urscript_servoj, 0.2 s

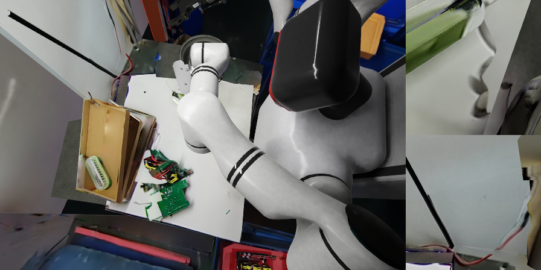R joints 9 113 -46 -115 -130 -88 150, 424 -338 216, 80 18 -57, 23 -97 1, 64. L joints -102 -123 145 45 92 47 -287, 268 -235 67, 6 -44 -90, 47 -78 41, 7. Camera 181 205 747, 7 -27 -96, -97 -25 0
servoj([0.1638, 1.9644, -0.8097, -2.0148, -2.2743, -1.5432, 2.6210]) # right
rq_move(0) # right
servoj([-1.7720, -2.1416, 2.5323, 0.7891, 1.6107, 0.8145, -5.0081]) # left
rq_move(228) # left

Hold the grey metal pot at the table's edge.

servoj([-1.7723, -2.1374, 2.5320, 0.7961, 1.6142, 0.8084, -5.0136]) # left
rq_move(255) # left
